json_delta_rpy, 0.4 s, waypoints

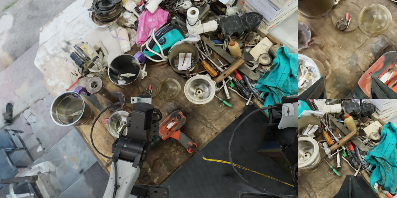R 300 -177 296, 81 12 -57, 14 -99 0, 0. L 289 209 207, 52 10 -85, 6 -100 -8, 49. Camera 165 67 937, 25 17 -95, 5 -99 -17

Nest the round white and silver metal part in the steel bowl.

{"right": {"position": {"x": -11.5, "y": -9.5, "z": -5.0}, "rotation": {"roll": -0.3, "pitch": 2.8, "yaw": -0.1}}, "left": {"position": {"x": 26.6, "y": -53.8, "z": 6.9}, "rotation": {"roll": -1.2, "pitch": -2.9, "yaw": -5.8}, "grip": 0.51}}
